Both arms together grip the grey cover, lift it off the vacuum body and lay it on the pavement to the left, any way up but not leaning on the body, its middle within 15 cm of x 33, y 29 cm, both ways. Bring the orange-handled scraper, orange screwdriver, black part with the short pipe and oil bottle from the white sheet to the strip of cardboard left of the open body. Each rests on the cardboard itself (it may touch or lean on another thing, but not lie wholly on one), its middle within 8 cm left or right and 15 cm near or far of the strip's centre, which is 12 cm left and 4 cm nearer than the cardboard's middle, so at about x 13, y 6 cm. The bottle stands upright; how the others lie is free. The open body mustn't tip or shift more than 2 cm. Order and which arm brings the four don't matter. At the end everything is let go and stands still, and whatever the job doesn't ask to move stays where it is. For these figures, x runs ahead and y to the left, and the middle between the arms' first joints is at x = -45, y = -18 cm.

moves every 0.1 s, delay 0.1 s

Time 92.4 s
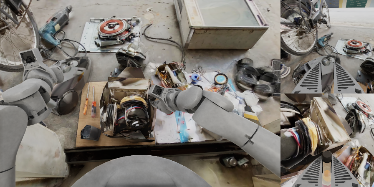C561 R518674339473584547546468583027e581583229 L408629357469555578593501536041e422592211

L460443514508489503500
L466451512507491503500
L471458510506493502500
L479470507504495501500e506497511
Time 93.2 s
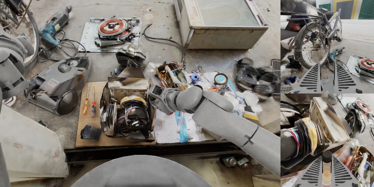C561 R518674340473584547546468583027e581583229 L389603363453543577586501551045e424589220

L498497501
L498497501
L498497500
L498498500
L499499500
L499499500
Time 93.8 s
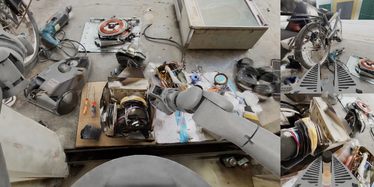C561 R518674339473584547547468583027e581583229 L389603363453543577586500552045e424589220

hold
hold
R503490499500501502490
R507479499501502504490
R511460499502504509490
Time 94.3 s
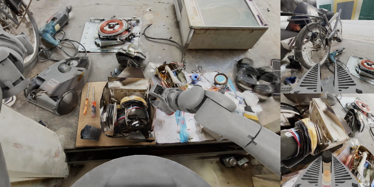C561 R519671339472583547548469582027e584583227 L389603363453543577586500552045e424589220

R514448497503505512490
R513444494504506514490
R509444490504507516490
R507445489503507516490
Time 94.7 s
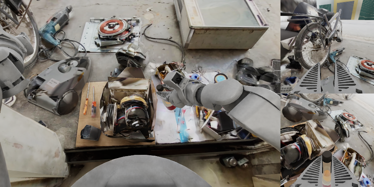C561 R524648339461574554561477576027e594582220 L389603363453543577586500552045e424589220

R506446488503507516490
R502447489504508516490e505509468
R498451488503507516490e497514469
R478462485502506515490
